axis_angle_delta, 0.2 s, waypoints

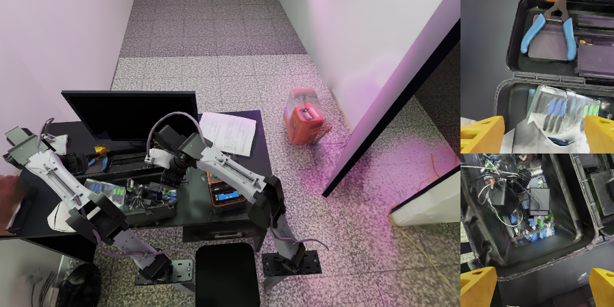R 278 183 228, 16 48 -86, 98 -21 6, 69. L 303 512 260, 39 14 -91, 24 -97 -5, 59. Camera -151 -8 973, 56 -2 -83, -6 -100 -1

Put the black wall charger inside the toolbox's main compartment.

done
